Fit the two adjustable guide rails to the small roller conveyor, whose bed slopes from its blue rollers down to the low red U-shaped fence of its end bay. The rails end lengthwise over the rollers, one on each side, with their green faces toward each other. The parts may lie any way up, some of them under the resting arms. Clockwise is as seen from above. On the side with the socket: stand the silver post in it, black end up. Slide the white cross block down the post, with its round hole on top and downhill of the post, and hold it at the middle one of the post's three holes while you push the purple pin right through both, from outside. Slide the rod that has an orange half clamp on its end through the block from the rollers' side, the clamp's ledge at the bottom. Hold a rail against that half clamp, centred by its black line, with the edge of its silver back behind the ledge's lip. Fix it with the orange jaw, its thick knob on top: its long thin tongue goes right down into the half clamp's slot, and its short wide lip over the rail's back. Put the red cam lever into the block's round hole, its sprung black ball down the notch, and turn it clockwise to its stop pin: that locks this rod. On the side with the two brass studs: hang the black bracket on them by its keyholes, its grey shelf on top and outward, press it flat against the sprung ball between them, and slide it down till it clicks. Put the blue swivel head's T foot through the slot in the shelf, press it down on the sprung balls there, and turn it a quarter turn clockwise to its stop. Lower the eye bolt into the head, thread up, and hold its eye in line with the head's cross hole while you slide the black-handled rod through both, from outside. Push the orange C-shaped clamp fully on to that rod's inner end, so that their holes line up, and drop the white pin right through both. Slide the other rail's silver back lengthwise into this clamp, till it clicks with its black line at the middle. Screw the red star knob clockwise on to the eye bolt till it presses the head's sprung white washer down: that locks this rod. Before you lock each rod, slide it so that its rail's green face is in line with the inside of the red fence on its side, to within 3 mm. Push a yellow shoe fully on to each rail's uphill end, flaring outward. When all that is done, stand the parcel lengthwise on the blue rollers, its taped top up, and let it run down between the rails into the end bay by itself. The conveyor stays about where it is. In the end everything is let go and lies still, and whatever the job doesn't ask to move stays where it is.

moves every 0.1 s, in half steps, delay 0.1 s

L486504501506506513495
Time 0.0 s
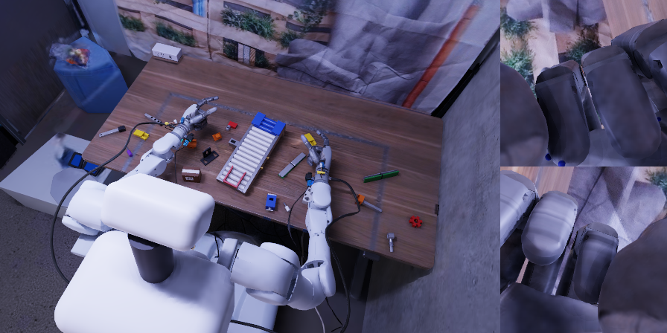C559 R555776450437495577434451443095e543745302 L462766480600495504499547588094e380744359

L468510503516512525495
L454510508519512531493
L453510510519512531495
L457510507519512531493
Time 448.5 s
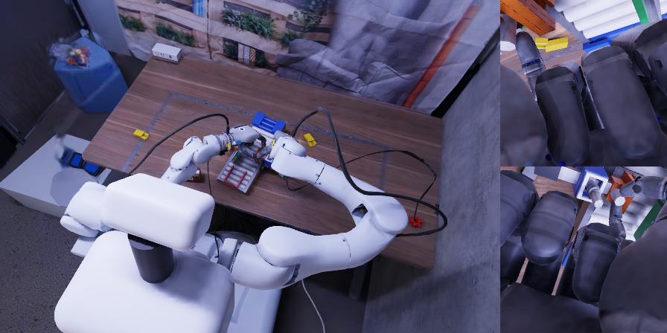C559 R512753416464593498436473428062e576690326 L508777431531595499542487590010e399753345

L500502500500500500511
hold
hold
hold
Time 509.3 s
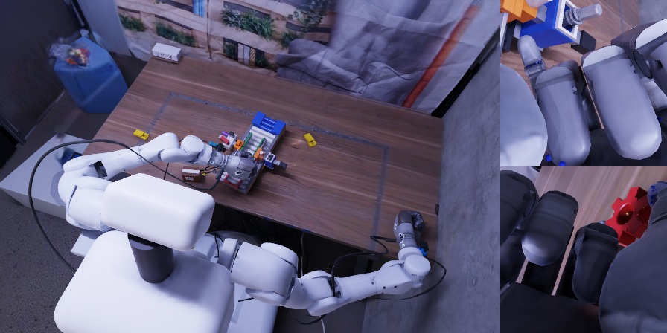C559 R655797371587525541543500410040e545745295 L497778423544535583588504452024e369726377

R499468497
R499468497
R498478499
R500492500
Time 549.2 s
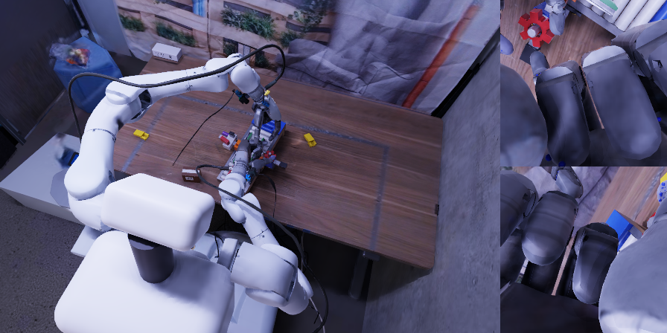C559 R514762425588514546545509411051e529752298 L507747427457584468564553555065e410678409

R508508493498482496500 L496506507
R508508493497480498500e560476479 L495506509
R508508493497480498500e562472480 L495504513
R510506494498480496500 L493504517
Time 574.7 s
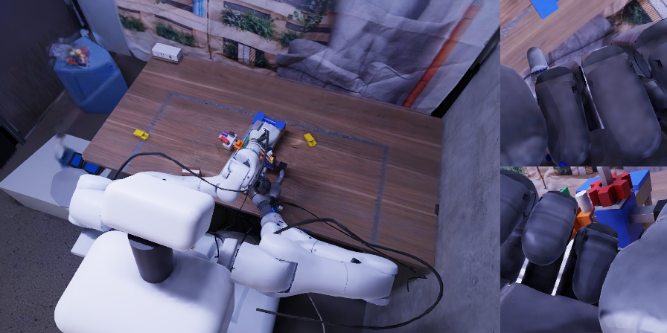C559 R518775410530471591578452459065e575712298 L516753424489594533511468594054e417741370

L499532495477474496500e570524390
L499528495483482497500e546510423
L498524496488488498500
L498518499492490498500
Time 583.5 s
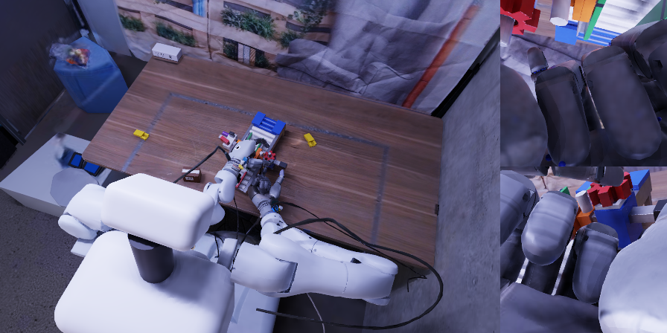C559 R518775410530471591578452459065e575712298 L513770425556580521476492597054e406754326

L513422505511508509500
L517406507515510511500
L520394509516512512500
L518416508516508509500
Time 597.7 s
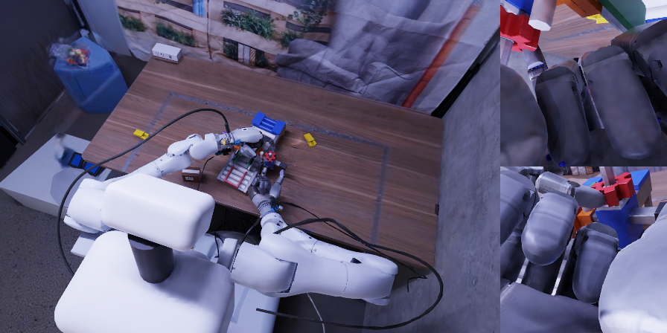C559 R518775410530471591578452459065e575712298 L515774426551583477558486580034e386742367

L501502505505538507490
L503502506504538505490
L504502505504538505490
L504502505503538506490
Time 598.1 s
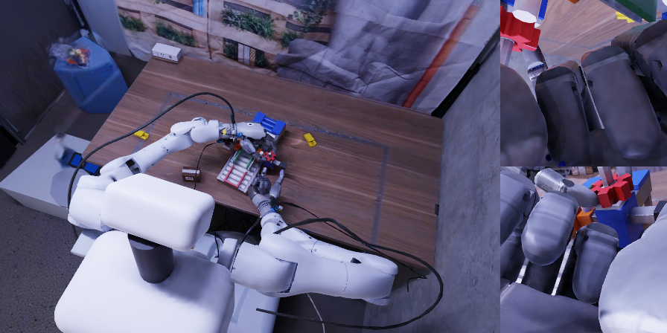C559 R518775410530471591578452459065e575712298 L515774426541585468578486561034e395733382

L505502503503540506490
L505502503501524505490
L503502502501510505490e546464524
hold
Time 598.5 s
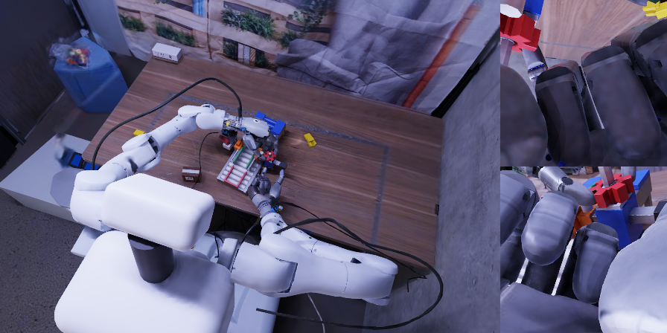C559 R518775410530471591578452459065e575712298 L515774426532587462588487545034e412721394

hold
hold
hold
L500502500500500500523
L500502500500500500523
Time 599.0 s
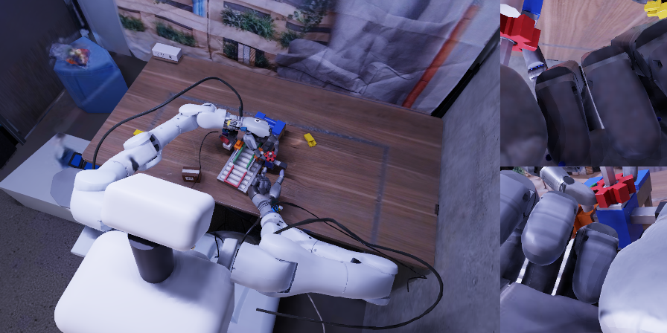C559 R518775410530471591578452459065e575712298 L515774426531587462589488544034e413720394

L500502500500500500518
L503496499
L503496499
L503496499
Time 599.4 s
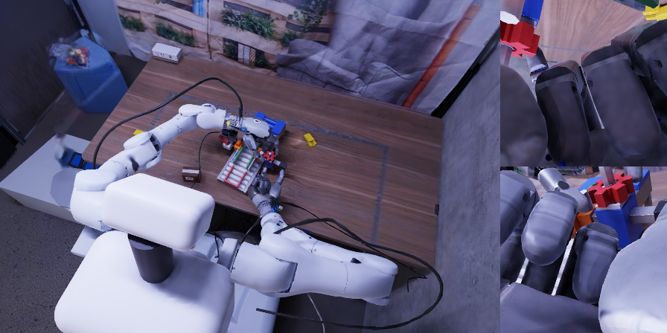C559 R518775410530471591578452459065e575712298 L515775427531587462589488544051e413720394

L503496499
L502494501499486497500
L499494502499470495500
L489500491497464494500
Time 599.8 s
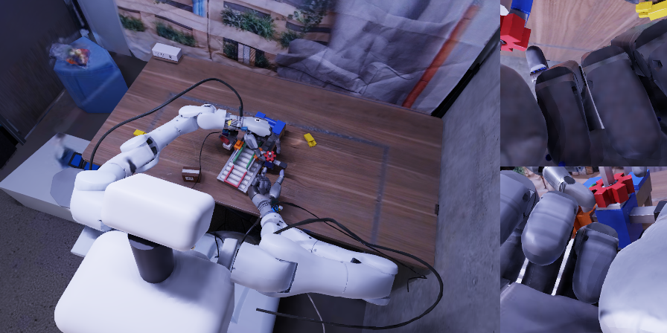C559 R518775410530471591578452459065e575712298 L516774428532587463587488547051e411722393

L486504485496466495500
L492502486496466495500
L494498490497464494500
L495500488497464494500
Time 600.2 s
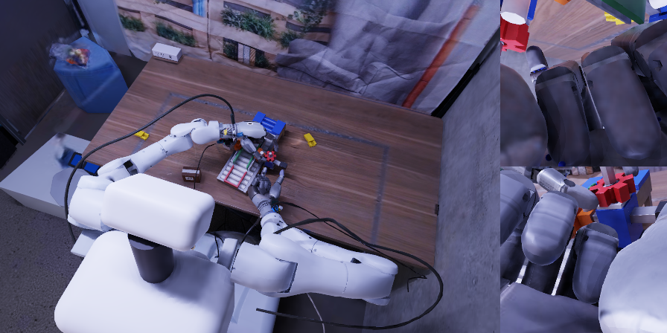C559 R518775410530471591578452459065e575712298 L515774428544585473570486570051e390736378

L496500486496466495500
L496500486496466495500
L498498487497466494500
L501496487497464494500
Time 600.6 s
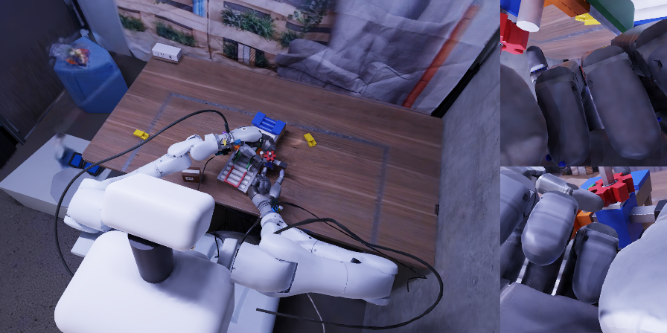C559 R518775410530471591578452459065e575712298 L514775428552584484549486586051e384743364

L501496487495464493500
L503496486495466493500
L502496488497466494500
L505496487497464494500
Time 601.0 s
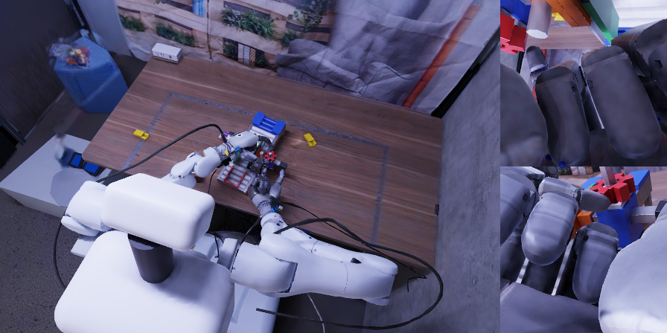C559 R518775410530471591578452459065e575712298 L514775427557582497525486596051e385749350

L505498487495466493500
L510496487494480494487
L513496489498494496487
L508494498501500498460
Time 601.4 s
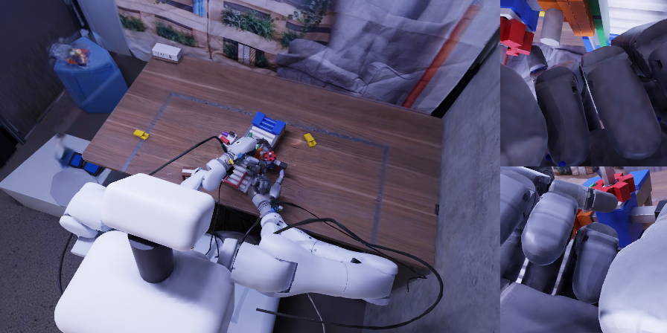C559 R518775410530471591578452459065e575712298 L514775426559581506507488599047e390752340

L504496500501500498461
L502496501500500500467
L502496501500500500467
L502496501500500500468
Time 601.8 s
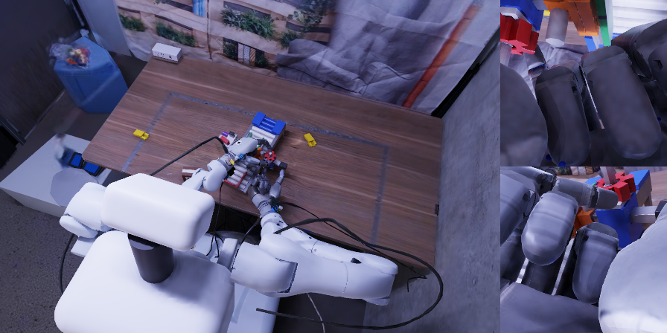C559 R518775410530471591578452459065e575712298 L515775425559581507506487599036e390752341

L501496503502516501490
L501496503502530501490
L498496508504536505490
L498496508504538505490
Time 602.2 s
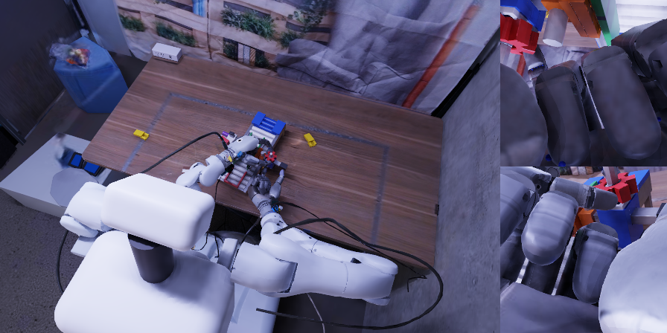C559 R518775410530471591578452459065e575712298 L515775425559581499519487597036e387751346

L498496508504538505490
L499496506504538505490
L501496507505536503490
L501496507505536503490
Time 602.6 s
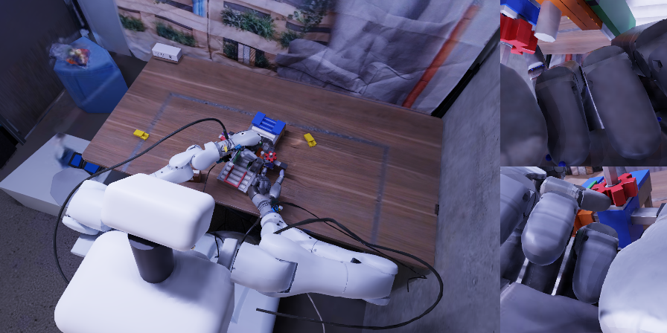C559 R518775410530471591578452459065e575712298 L515775426555582485544487589036e384745359

L501496505504538505490
L501496505504538505490
L501496505504538505490
L504496505504538505490
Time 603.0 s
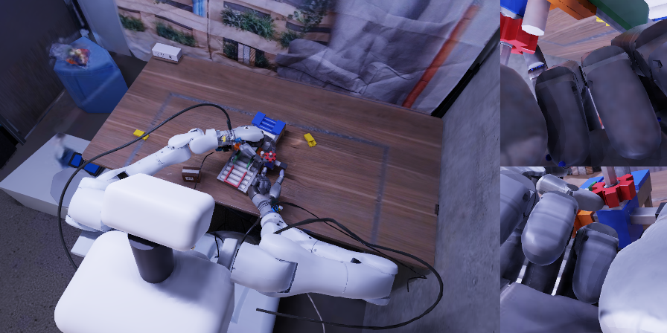C559 R518775410530471591578452459065e575712298 L515775426548584475563486576036e386739372

L505496503504538505490
L505496503504536505490
L505496503504538505490
L507496504504538505490
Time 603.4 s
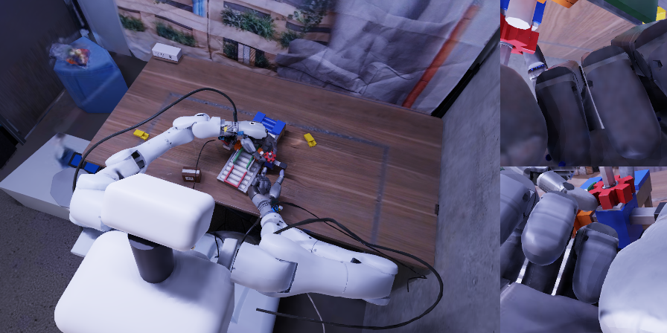C559 R518775410530471591578452459065e575712298 L515775426537586465583487555036e400729387

L507496504502524504490
L506496501502510504490e550462522
L506496501e507492504
hold
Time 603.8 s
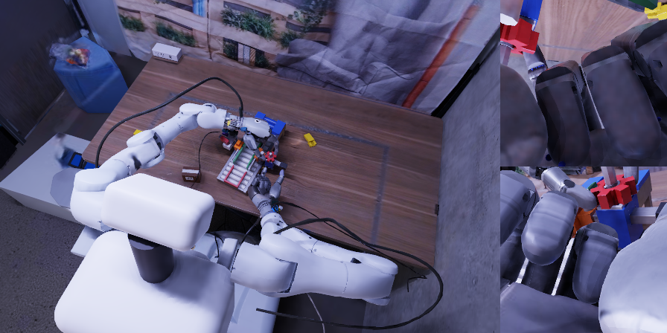C559 R518775410530471591578452459065e575712298 L515775427531587461589488543036e416718395

hold
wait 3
L501498498500500500522
L501498498500500500522
L500498500498500499518
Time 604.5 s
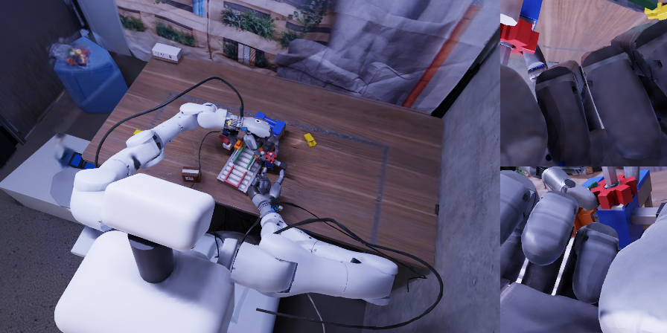C559 R518775410530471591578452459065e575712298 L516775426530587462590488543042e416718395

hold
hold
hold
hold
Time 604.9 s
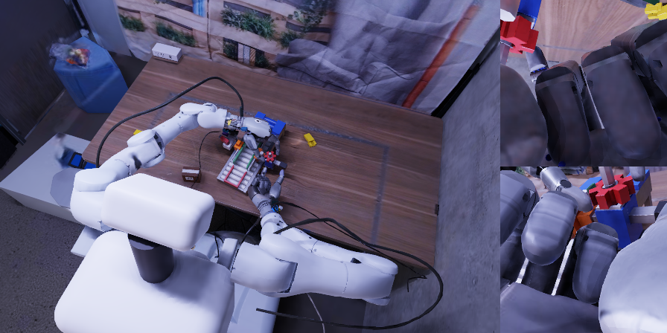C559 R518775410530471591578452459065e575712298 L515775427530587461590488543051e415719394

L499498502499484497500
L498498503500468496500
L485504494499460495500e355592419
L483508490496458495500e379576413
L486506485496460495500
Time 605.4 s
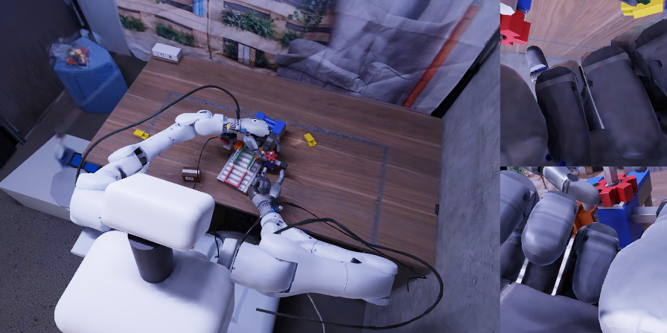C559 R518775410530471591578452459065e575712298 L517774428540586468579486560051e398730386

L490506485497462494500
L490506485497462494500
L493506484496462495500
L496506484496464495500
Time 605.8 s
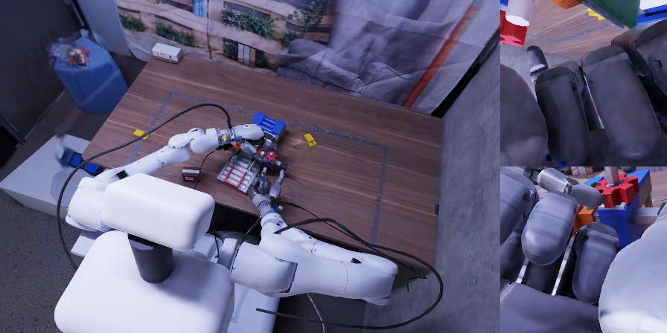C559 R518775410530471591578452459065e575712298 L515774428550584480558484580051e385739370

L497506485496464495500
L499504486494464494500
L499504486495462493500
L499504486495462493500
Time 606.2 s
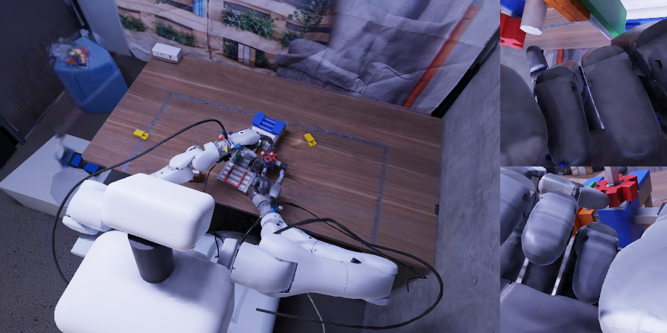C559 R518775410530471591578452459065e575712298 L514774428556582494535483592051e383746356

L502504485494462494500
L504504484494464494500
L504504484495464493500
L508504486496478495487
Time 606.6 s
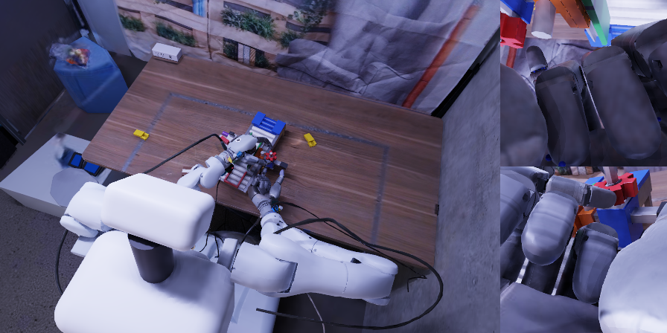C559 R518775410530471591578452459065e575712298 L514774427559580508508484598051e388751343

L512504486497494498487
L506500497500500500460
L503500499500500500461
L501500498500500500461
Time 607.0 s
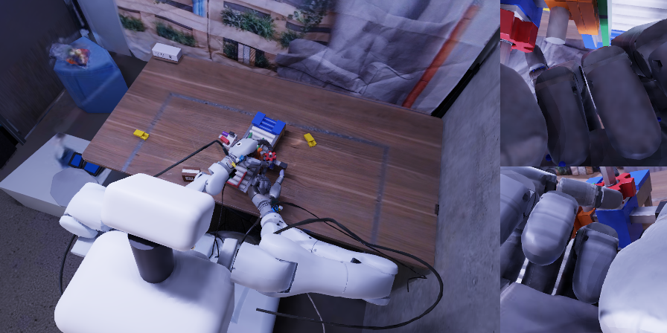C559 R518775410530471591578452459065e575712298 L515775426560579511502485599042e392753339

L501500498500500500461
hold
L500500500499516502490
L500500500501530503490
L497500505503538506490
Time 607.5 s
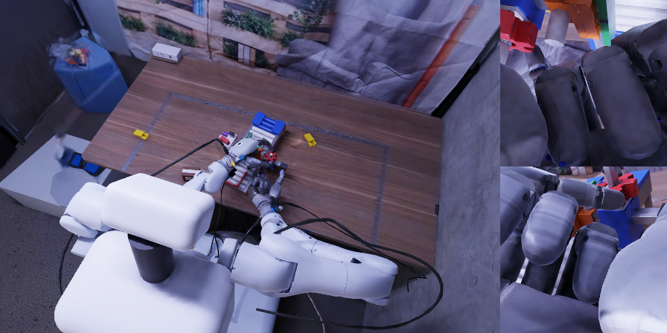C559 R518775410530471591578452459065e575712298 L516775425560579508505486599042e391753340

L497500505505538507490
L497500505503538506490
L497500505503538506490
L497500505503538506490
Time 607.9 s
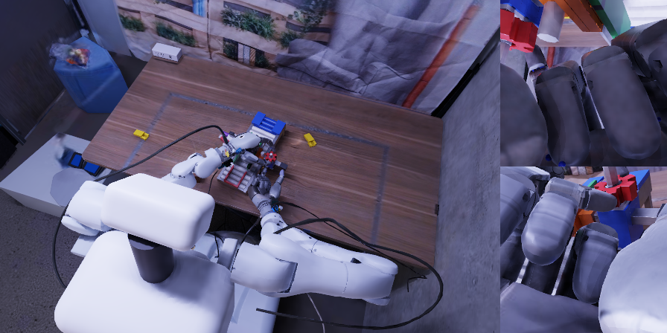C559 R518775410530471591578452459065e575712298 L516775425557581492534485593042e384747355

L499500506504538505490
L500500504504538505490
L500500504503540506490
L500500504503538506490
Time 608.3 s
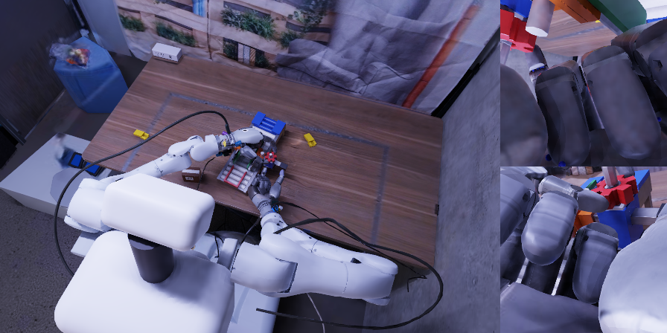C559 R518775410530471591578452459065e575712298 L515775426552583481555484582042e384741367

L501500505503538506490
L502500504503538506490
L504500505503540506490
L502500504504524505490
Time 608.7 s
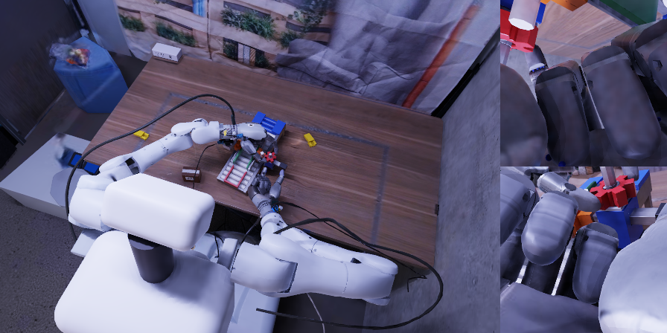C559 R518775410530471591578452459065e575712298 L515775426542585468577486562042e393733382

L502498504502508504490
hold
hold
hold
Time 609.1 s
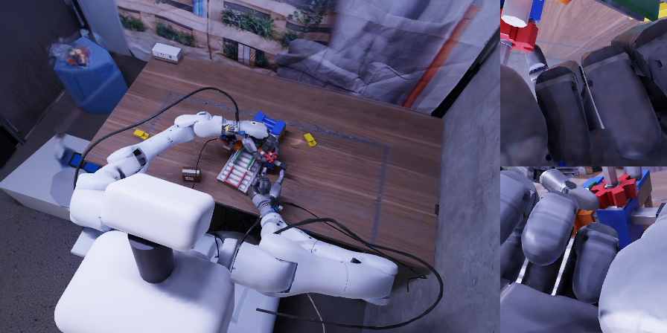C559 R518775410530471591578452459065e575712298 L516775426538586466582486556042e399729387

hold
L500500500500500500517
L500500500500500500517
L500500500500500500516
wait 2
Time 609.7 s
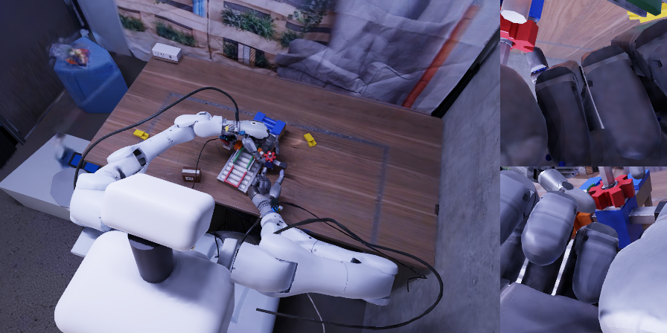C559 R518775410530471591578452459065e575712298 L516775426538586466582486556053e399729387

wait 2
L499498502
L496494502
L494486506
L492480509
L488476514
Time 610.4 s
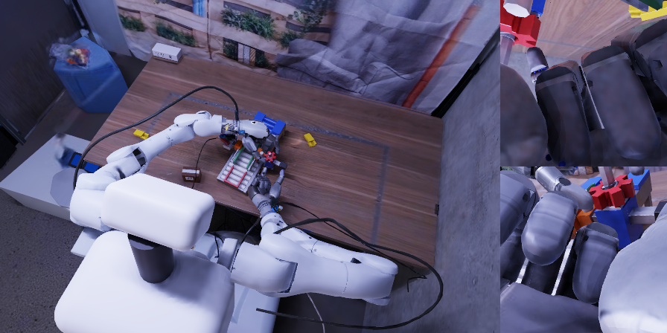C559 R518775410530471591578452459065e575712298 L515773426537586465582487555053e398728388

L487472515
L490482513
L495492509
L496500502
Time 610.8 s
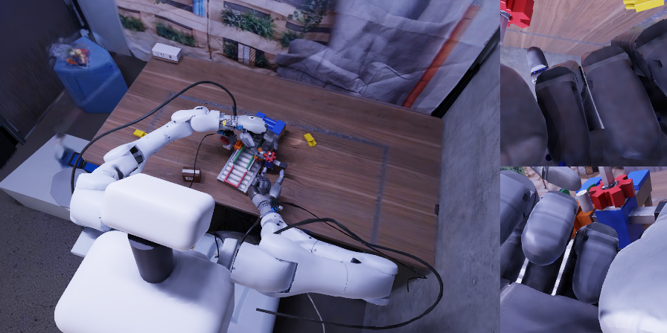C559 R518775410530471591578452459065e575712298 L514769428538586466582486556053e396728388

hold
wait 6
L501506498498484499500
L500512496498470496500
L496520484496464495500
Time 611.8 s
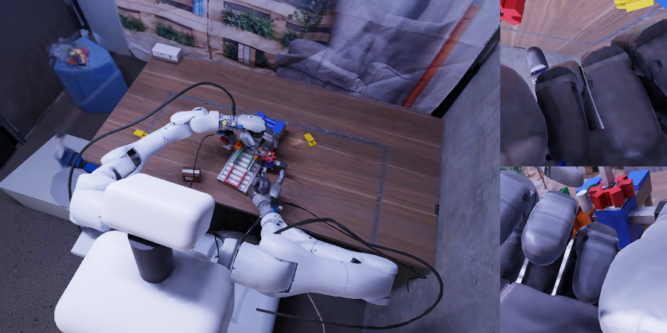C559 R518775410530471591578452459065e575712298 L514769430541586469577486562053e393730385

L496524479496464495500
L498520478496464495500
L501518482496464495500
L503518483496466495500
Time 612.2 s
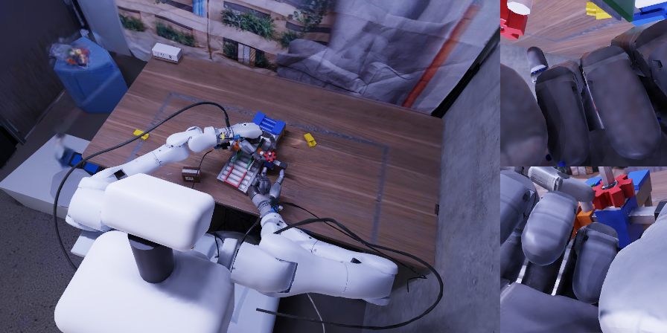C559 R518775410530471591578452459065e575712298 L514773428550584480558485580053e383739371

L505516482496466495500
L505510482496478495500
L505506482496478495500
L503502495498468496500
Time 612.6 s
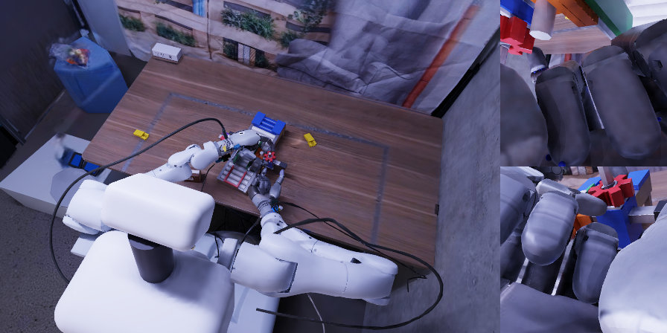C559 R518775410530471591578452459065e575712298 L514775427555583489540486591053e382744359

L509498489496480495485
L513500482496496495485
L507498495501500498460
L504498498500500500461
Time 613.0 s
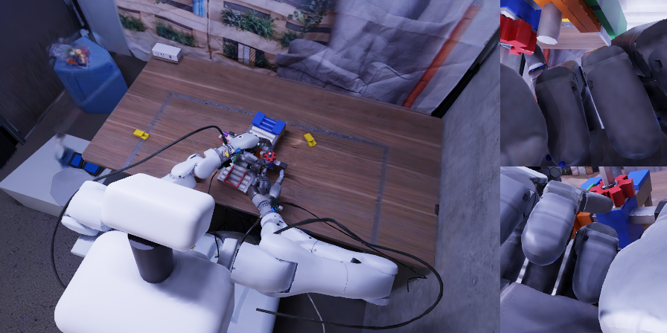C559 R518775410530471591578452459065e575712298 L515775426558581494529486595037e383747353

L503498499500500500469
L503498499500500500469
L503498499500500500469
L503500499502512501490
L502500501502524501490
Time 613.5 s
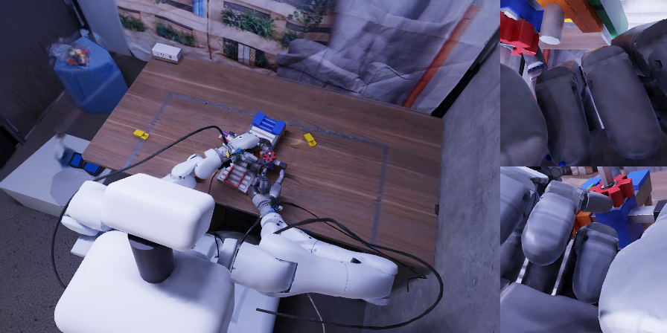C559 R518775410530471591578452459065e575712298 L515775426558582494529487595034e383748353

L501498503503530502490
L502498504504530505490
L502498504504530505490
L502498504504530505490
